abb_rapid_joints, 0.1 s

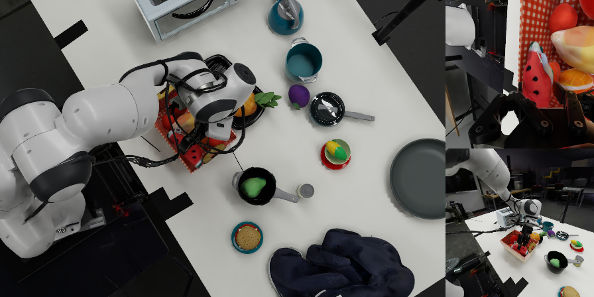R joints 7 26 -12 -112 -5 100 78, 434 -72 98, -62 -10 -78, 77 11 -63, 58. Camera 440 -251 1375, 6 9 -99, 84 -55 0
MoveAbsJ [6.9,26.5,-12.0,-112.0,-4.5,100.4,77.9], vmax, fine, tool0;
g_MoveTo 58.0;

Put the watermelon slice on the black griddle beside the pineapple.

MoveAbsJ [6.6,25.3,-11.8,-114.7,-3.1,103.6,78.2], vmax, fine, tool0;
g_MoveTo 57.6;
